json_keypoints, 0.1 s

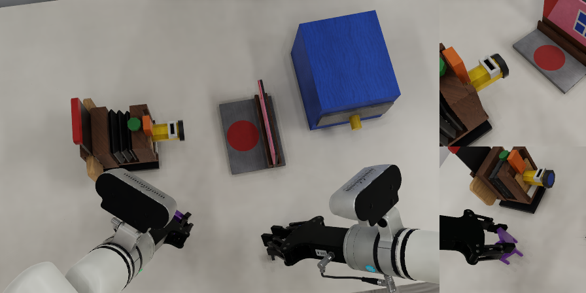R 233 -67 131, 26 63 -73, 46 -74 -48, 16. L 294 78 86, 38 -33 -86, -65 -76 0, 36. Camera 168 24 921, 26 -4 -97, -14 -99 0
{"right": {"points": [202.0, -142.9, 218.8, 224.5, -53.5, 139.8, 241.4, -80.5, 122.4]}, "left": {"points": [248.3, 117.9, 189.9, 276.0, 57.3, 86.3, 312.4, 99.6, 86.2]}}

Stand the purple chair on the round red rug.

{"right": {"points": [202.0, -142.9, 218.7, 224.7, -53.8, 139.7, 241.2, -80.3, 122.5]}, "left": {"points": [249.2, 119.2, 193.8, 282.5, 65.2, 90.1, 308.2, 95.1, 90.3]}}
